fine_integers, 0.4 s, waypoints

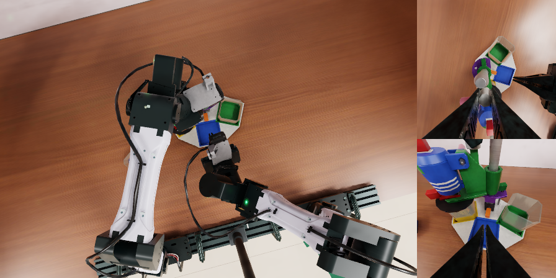R 298 0 83, 86 9 -50, 11 -99 0, 4. L 385 24 171, 9 -36 -93, -98 -20 -1, 19. Camera 263 22 888, 4 -1 -100, -26 -97 0
29810,-19,8257,-26721,-1440,-15483,435,38460,2407,17086,22283,-18228,4399,1888

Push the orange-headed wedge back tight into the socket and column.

29827,10,8250,-26722,-1441,-15483,492,38484,2897,17096,22510,-18045,4272,1530
